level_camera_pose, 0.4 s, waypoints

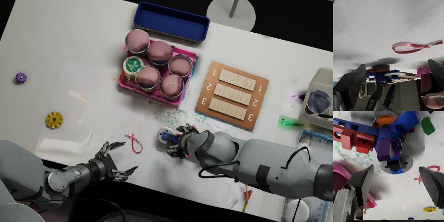R 17 1256 203, -40 88 27, -56 0 -83, 63. L -111 1277 152, 66 64 38, -50 0 87, 79. Camera 1317, 0 97 22, 100 0 0
R504814301460588527444500417063 L472819288566564538450500587079

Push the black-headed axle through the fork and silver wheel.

R524798294459587527444500417030 L472819288566564538450500587080
